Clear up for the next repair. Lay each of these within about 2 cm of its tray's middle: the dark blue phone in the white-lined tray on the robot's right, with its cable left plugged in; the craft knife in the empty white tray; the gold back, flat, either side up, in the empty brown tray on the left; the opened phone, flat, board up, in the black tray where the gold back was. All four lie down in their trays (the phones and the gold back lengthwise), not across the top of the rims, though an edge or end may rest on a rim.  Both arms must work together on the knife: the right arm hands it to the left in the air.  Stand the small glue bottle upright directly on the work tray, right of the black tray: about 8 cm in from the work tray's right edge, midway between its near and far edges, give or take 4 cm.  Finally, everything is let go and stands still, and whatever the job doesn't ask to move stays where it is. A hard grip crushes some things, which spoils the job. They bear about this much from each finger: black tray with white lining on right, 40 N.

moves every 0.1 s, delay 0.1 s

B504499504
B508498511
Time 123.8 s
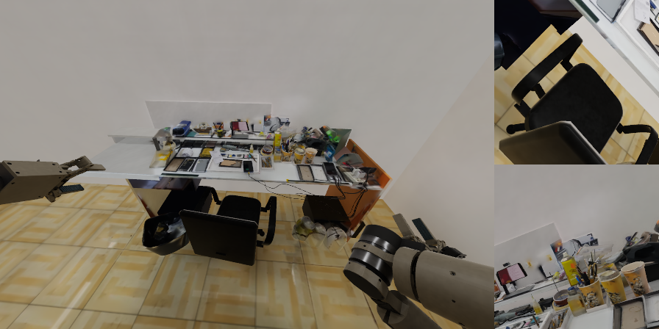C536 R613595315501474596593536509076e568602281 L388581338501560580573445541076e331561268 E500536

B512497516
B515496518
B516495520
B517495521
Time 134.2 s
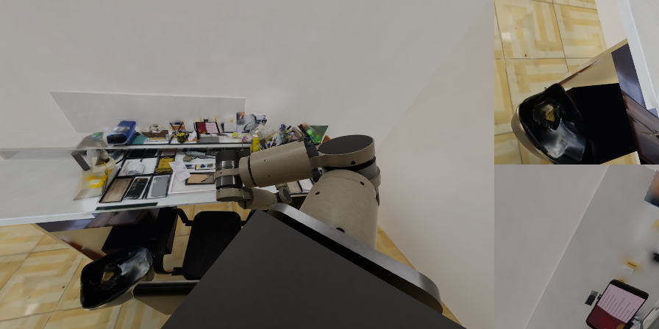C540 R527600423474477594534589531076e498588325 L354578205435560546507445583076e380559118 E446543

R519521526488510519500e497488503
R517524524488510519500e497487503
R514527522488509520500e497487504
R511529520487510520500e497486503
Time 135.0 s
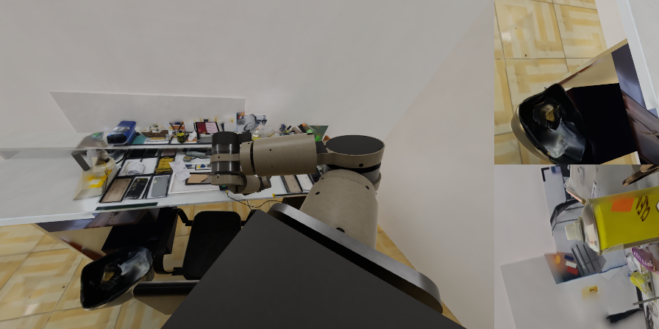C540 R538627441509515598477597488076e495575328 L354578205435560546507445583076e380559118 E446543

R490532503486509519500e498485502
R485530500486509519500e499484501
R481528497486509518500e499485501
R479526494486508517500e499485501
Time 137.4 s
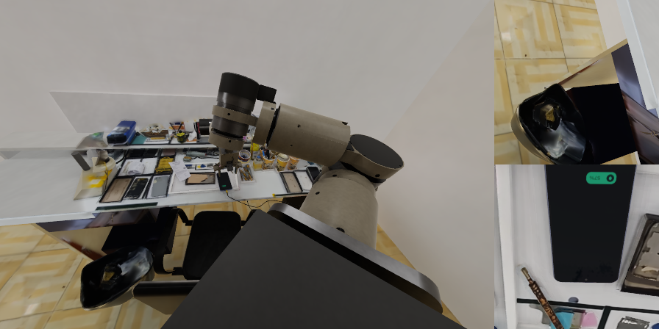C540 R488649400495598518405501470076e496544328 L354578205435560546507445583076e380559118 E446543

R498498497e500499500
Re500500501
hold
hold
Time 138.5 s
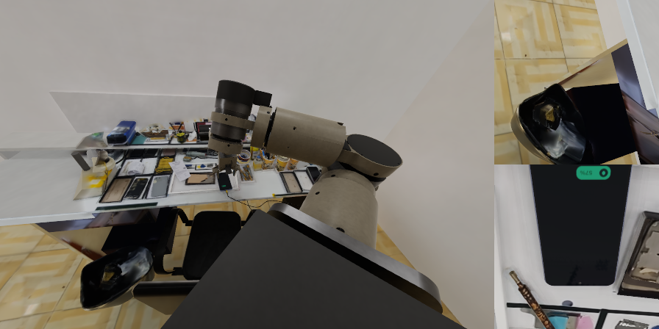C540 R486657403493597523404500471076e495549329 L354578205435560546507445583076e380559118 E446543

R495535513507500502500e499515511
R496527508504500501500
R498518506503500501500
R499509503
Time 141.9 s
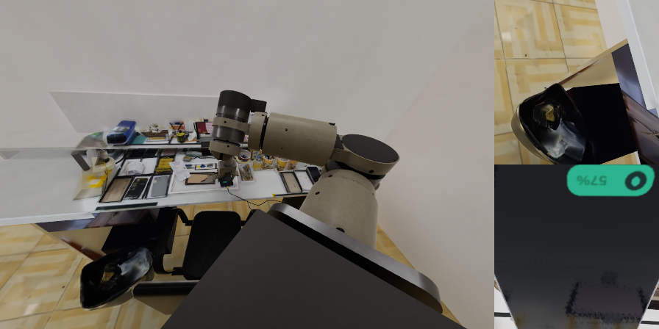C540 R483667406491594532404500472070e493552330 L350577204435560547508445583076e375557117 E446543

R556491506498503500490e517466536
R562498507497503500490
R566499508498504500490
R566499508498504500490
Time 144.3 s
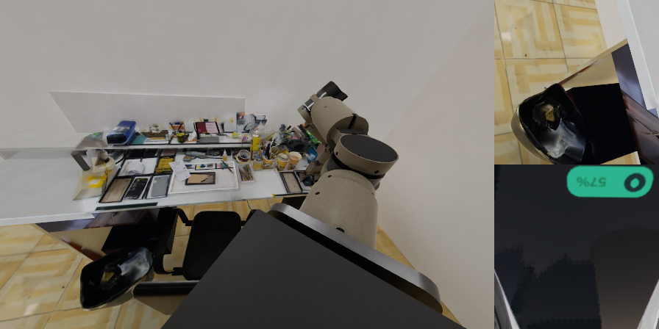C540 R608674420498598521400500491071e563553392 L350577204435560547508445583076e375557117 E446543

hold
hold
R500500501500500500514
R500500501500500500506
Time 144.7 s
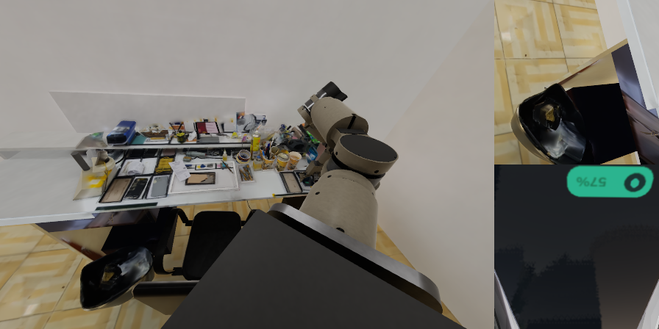C540 R608674420498598521400500491071e563553392 L350577204435560547508445583076e375557117 E446543

hold
hold
hold
hold
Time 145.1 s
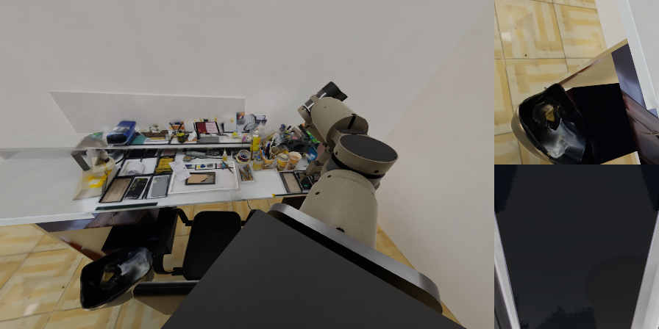C540 R608674420498598521400500491075e563553392 L350577204435560547508445583076e375557117 E446543

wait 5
R500493500
R500486500
R495476500
R491467499
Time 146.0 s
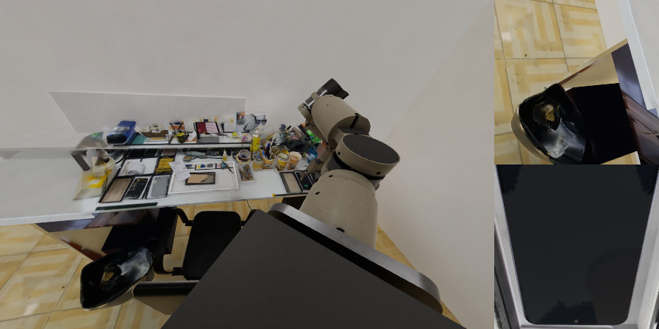C540 R608669420498598521400500491075e562550391 L350577204435560547508445583076e375557117 E446543

R470472496502498500500
R450480493503496500500
R439482492502496501500
R433482491502496501500
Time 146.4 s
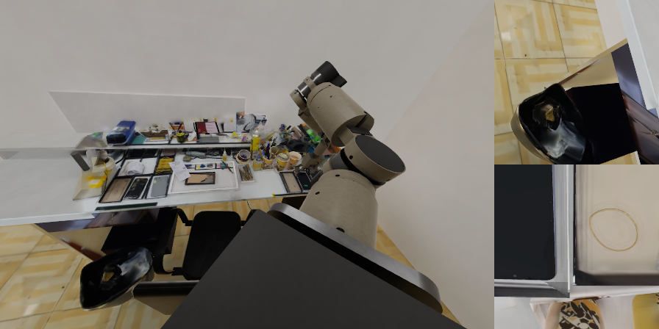C540 R592658417497597523401500488075e549538386 L350577204435560547508445583076e375557117 E446543

R430485495503495501500
R429488498503495501500
R429492501504496501495
R429496505504496501495
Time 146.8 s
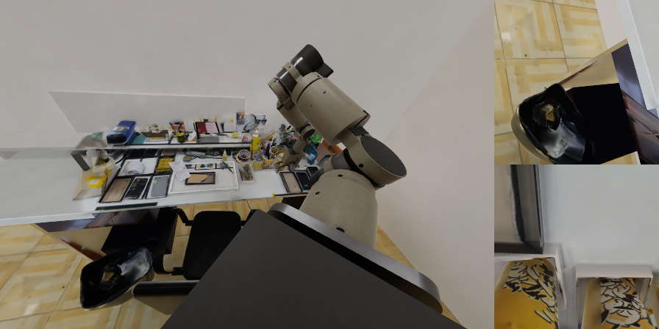C540 R561653415495596527402500482074e527530372 L350577204435560547508445583076e375557117 E446543

R430499508504495501491
R430501510504495500493
R430502510504496500491e464517464
R431503510504495501494
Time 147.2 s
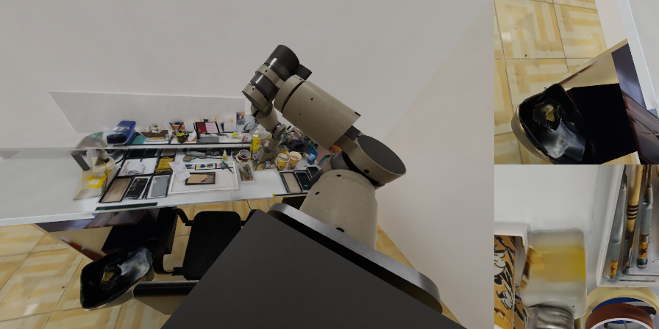C540 R529652420492594533403500476065e510532357 L350577204435560547508445583076e375557117 E446543

R432503512504495501492
R432504513504495501494
R443507521504495501494
R455509530504496501500
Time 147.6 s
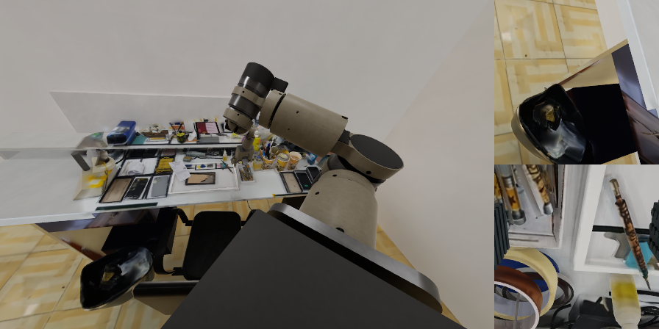C540 R499654426487592538405499470055e500542347 L350577203435560546508445583076e375557117 E446543

R467512538503496501500
R476514543503496500500
R482513541503497500500
R486513536503497501500
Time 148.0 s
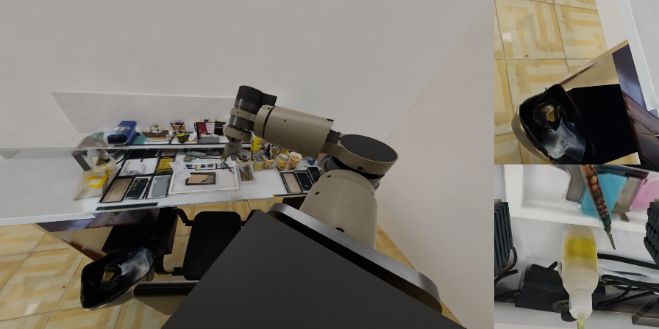C540 R485658441484590542406500465054e500555353 L350577204435560546508445583076e375557117 E446543

R492509526
R496506517
R498503508
R501501501
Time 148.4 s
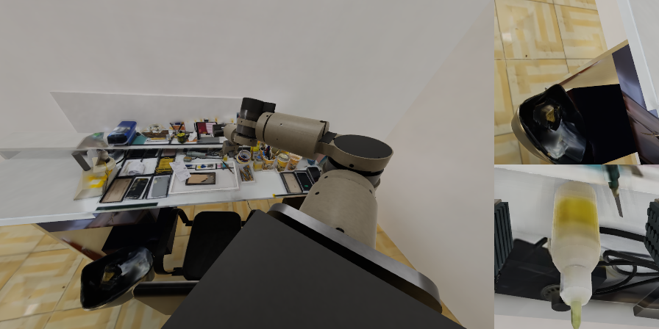C540 R480662453482588543407499463054e506565362 L350577204435560546508445583076e375557117 E446543

hold
hold
R502500494501499500500
R505500488
R505500486
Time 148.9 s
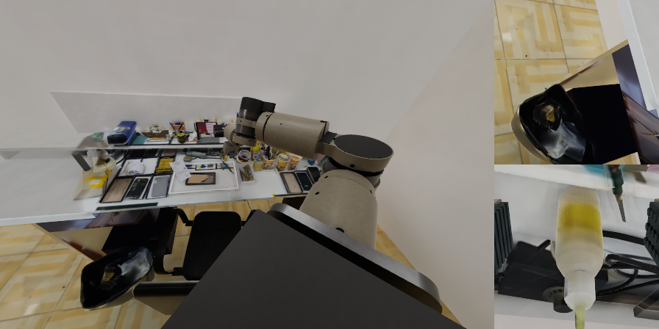C540 R482662452482588544408500462054e505564360 L350577204435560546508445583076e375557117 E446543

R504500486500499499500
R502500492
hold
hold
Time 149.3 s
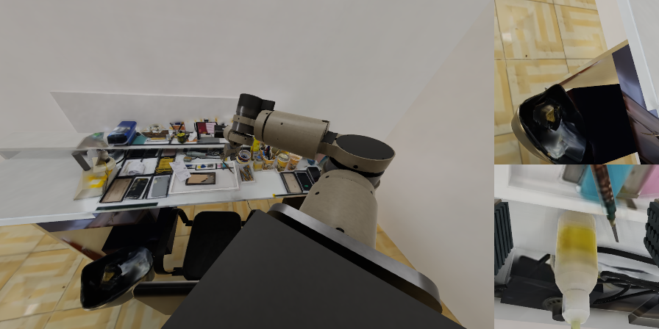C540 R483662448482588544408501461054e502561357 L350577204435560546508445583076e375557117 E446543

hold
R498503505501500501500
R496505509502501502500
R495509515505501503500
R492512521507500503500
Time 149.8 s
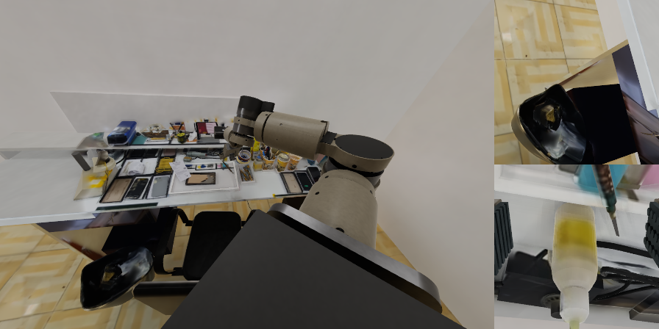C540 R481664451480586547408500461054e503564358 L350577204435560546508445583076e375557117 E446543

R493512519505500502500
R494511518504501502500
R495509516
R496507514
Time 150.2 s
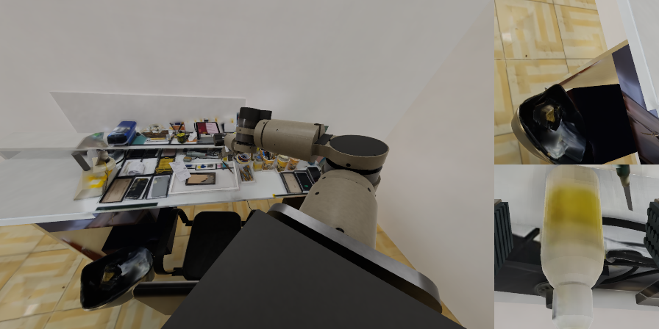C540 R477668459477581553407499462053e507572362 L350577204435560546508445583076e375557117 E446543

R497505512
R498505510
R499503505
R501501501
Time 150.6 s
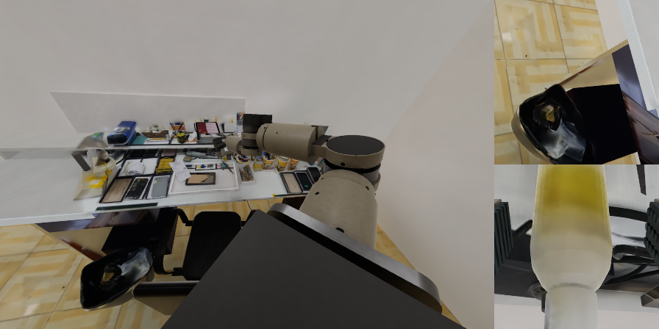C540 R476670464477581554407499462053e512578366 L350577203435560546508445583076e375557117 E446543

hold
hold
R501500500501500500462
R501500500501500500462
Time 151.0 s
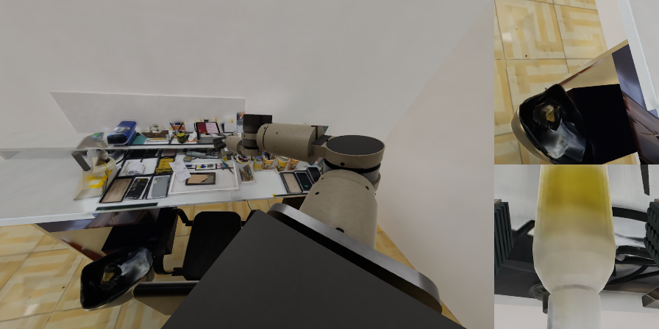C540 R476670464477581554407500462047e512578366 L350577203435560546508445583076e375557117 E446543

R500500500500500500474
R500500500500500500488
R501500500500500500488
R501500500500500500488
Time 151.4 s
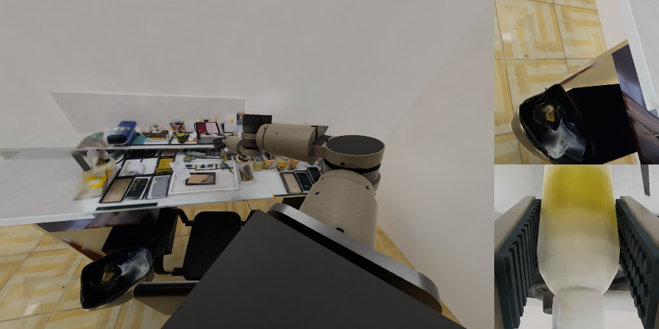C540 R476670464477581554407499462028e512578366 L350577203435560546508445583076e375557117 E446543

hold
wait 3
R500495499
R500489498
R500479494
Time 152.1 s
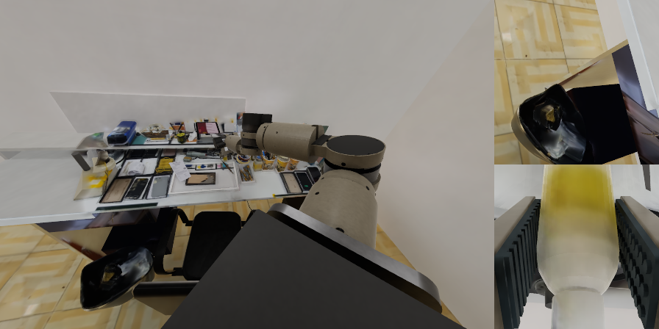C540 R476669464478581554408500462028e510576365 L350577203435560546508445583076e375557117 E446543

R500472491
R498480475
R498491460
R497497453
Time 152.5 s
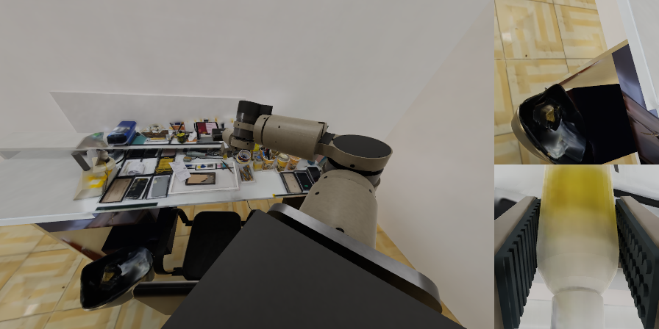C540 R477660455478581554408500462028e503565357 L350577204435560546508445583076e375557117 E446543

R497500450
R498501452
R498501454
R498506464
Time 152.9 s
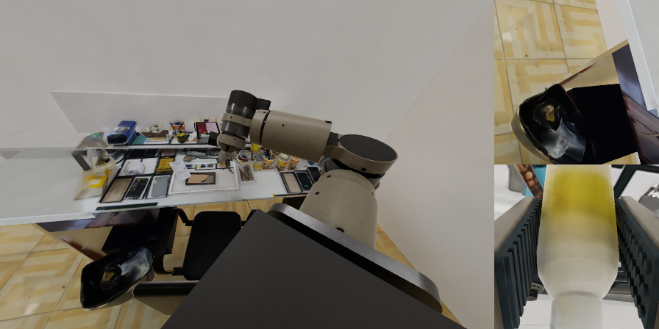C540 R476660437478581554407500462028e496555343 L350577204435560546508445583076e375557117 E446543

R499511474
R500516484
R500519491
R501515495e501504507
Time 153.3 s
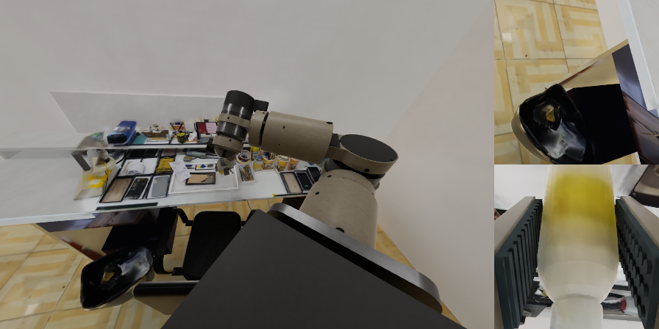C540 R476666424477581554407500462028e494554337 L350577204435560546508445583076e375557117 E446543

R501509498e502500508
R500506499
R500506500
R501504500
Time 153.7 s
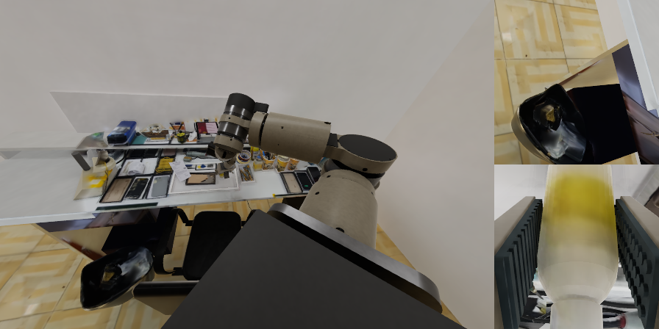C540 R476670423477581554407500462028e494555339 L350577204435560546508445583076e375557117 E446543

hold
hold
hold
R500500501500500500523
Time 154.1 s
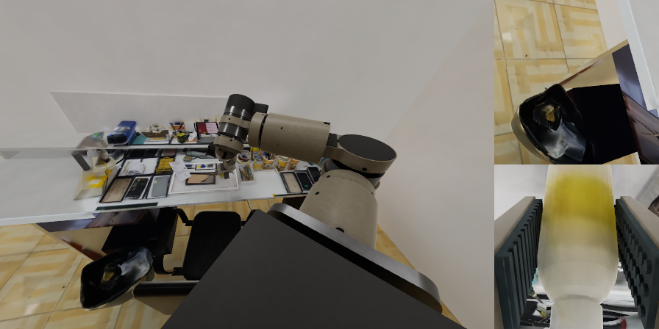C540 R476670423477581554407500462028e494556339 L350577204435560546508445583076e375557117 E446543

R500500501500500500523
R500500500500500500516
hold
hold
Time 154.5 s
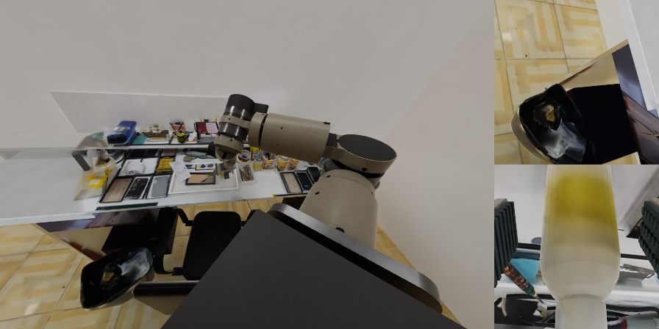C540 R476670423477581554407500462050e494556339 L350577204435560546508445583076e375557117 E446543

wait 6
R502494496
R503489493
R505479487
R507471481
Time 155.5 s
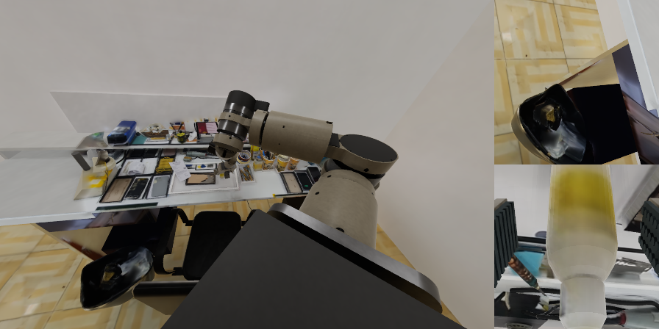C540 R477666421478581554407500462050e494552338 L350577204435560546508445583076e375557117 E446543

R515473486496497498500
R523478491492494496500e512466513
R525488501490493494500e514477526
R524498507488492494500
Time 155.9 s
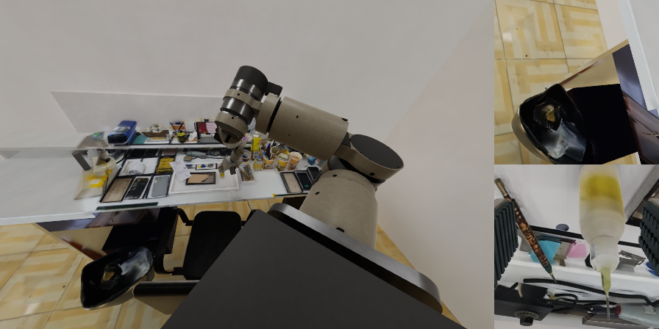C540 R484657415478585547410501457050e496540336 L350577204435560547508445583076e375557117 E446543

R521504514488491493495
R517507519488491493495
R510513524489492493486
R504518529490493493489
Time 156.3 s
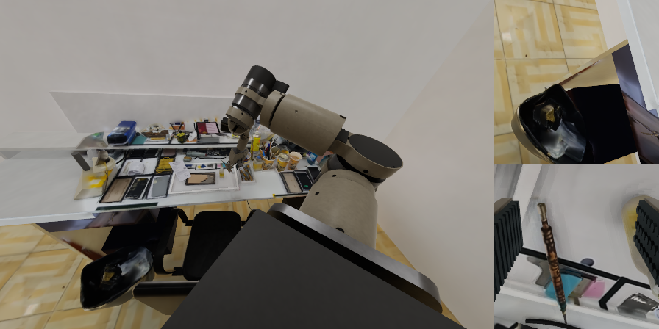C540 R493659421483596524418500443044e502543352 L350577204435560547508445583076e375557117 E446543

R502515522493495494489
R502510514496497496494
R501505507
R501502502
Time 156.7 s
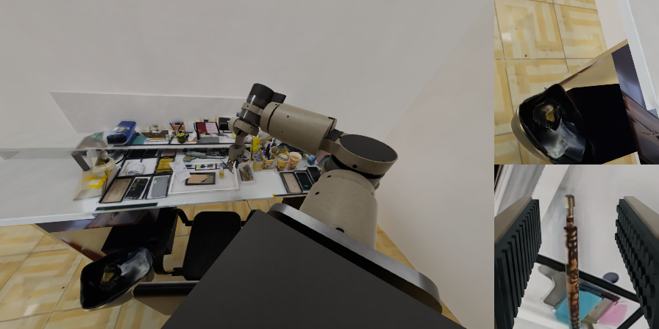C540 R493664429489598513422500438031e507555363 L350577204435560547508445583076e375557117 E446543

hold
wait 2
R497503504501499501500
R494506508
R491510513501499501500
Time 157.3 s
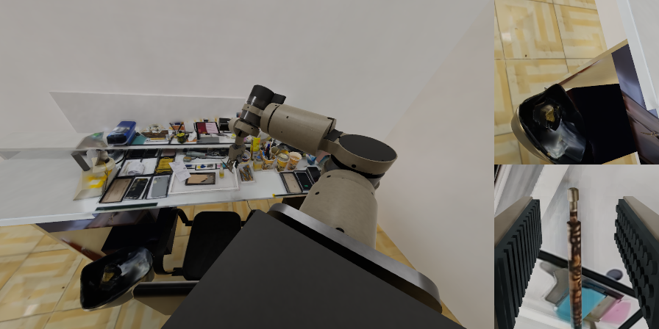C540 R492665431488598514422500437031e508557364 L350577204435560547508445583076e375557117 E446543

R488514518503499502500
R490514515502499501494
R492513512501499501494
R495511508
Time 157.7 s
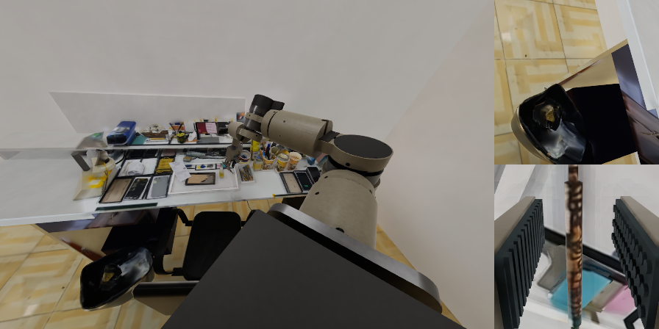C540 R487671438486598517423500436027e511565368 L350577204435560546508445583076e375557117 E446543

R498511504
R499510503
R500509502
R499505501
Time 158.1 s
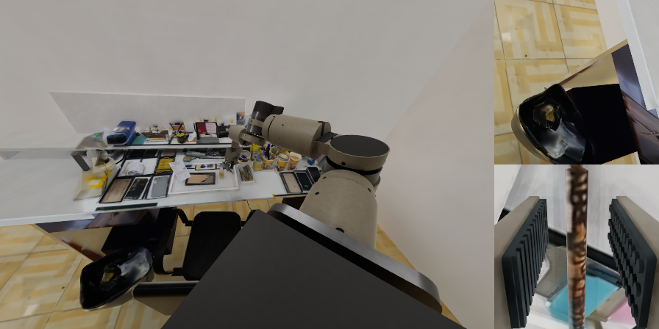C540 R486675440485597517423500436025e514570371 L350577203435560546508445583076e375557117 E446543

hold
hold
hold
R501500500500500500495
R501500500500500500495
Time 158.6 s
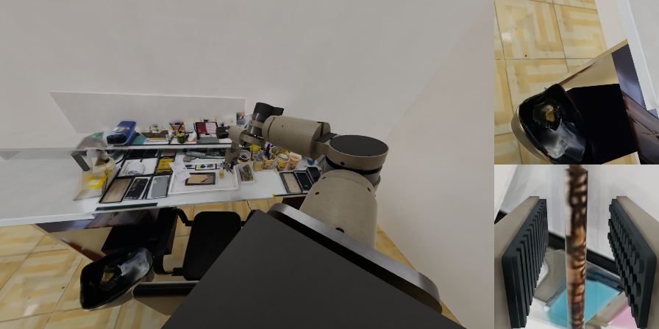C540 R486676440485597517423500436025e515571371 L350577203435560546508445583076e375557117 E446543

R499500500500500500489
R499500499500500500489
R501500500500500500491
R500500500500500500494
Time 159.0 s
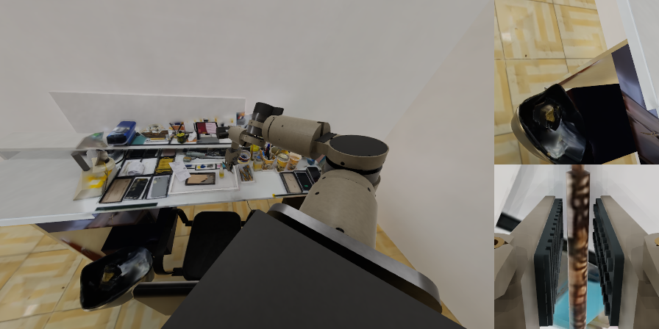C540 R486676440485597517423500436011e515571371 L350577203435560546508445583076e375557117 E446543

R500500500500500500495
R500500500500500500495
R500500500500500500495
R500500500500500500495
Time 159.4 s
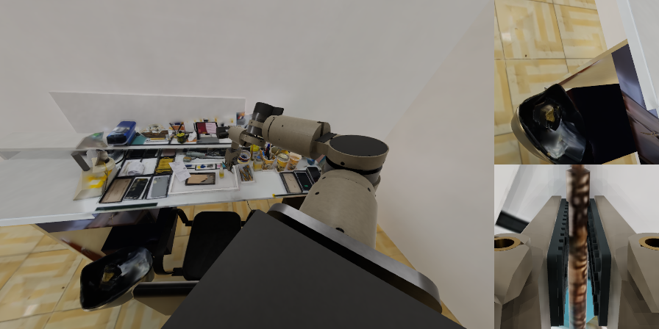C540 R486676440485597517423500436007e515571371 L350577203435560546508445583076e375557117 E446543

R500500500500500500505
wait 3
R500493500 L506502506500499497500
R500485500 L512504512500497494500
R500471500 L517505518500496492500
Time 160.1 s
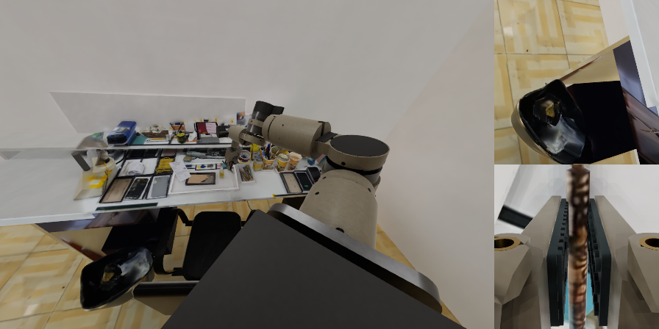C540 R486674440485597517423500436007e514568371 L352578205437563545505445583076e374555121 E446543

R500459500 L521506521500496491500
R498451498500499500500 L527508526500495489493
R498446496500498500500 L532510531500494486493
R494450481500492501500 L533510533500493485492e498487553
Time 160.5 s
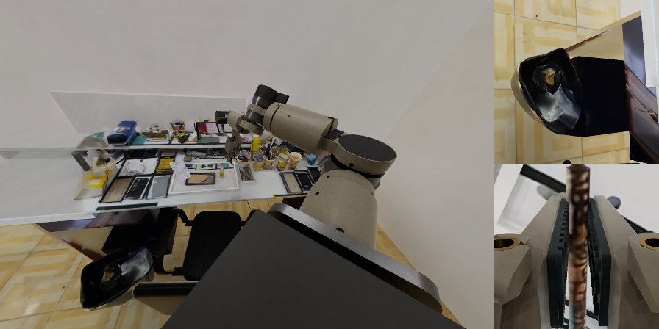C540 R486655439486598517424500435007e511555367 L363581215445573541488445583073e371548137 E446543

R491456467499486501500 L534511534500493485495e502491552
R487469454497481500500 L536512534499494485494
R484481445497476501500 L535511533499493485500
R484487441497475501500 L535511533500493485495
